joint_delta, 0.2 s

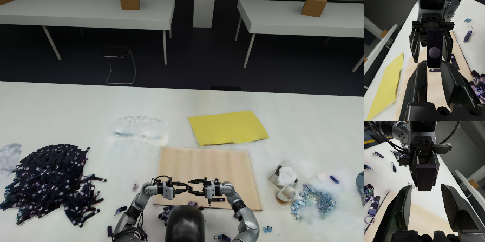R joints -65 -44 55 33 46 -54 58, 299 -3 202, -3 100 -3, 78 4 63, 37. L joints -43 48 -17 -6 -22 -9 -57, 294 19 203, 20 -97 -17, -77 -4 -64, 17. Camera -101 22 1073, 68 4 -73, 8 -100 2

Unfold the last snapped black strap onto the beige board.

R498500500499496501500501 L500500500500500500500483
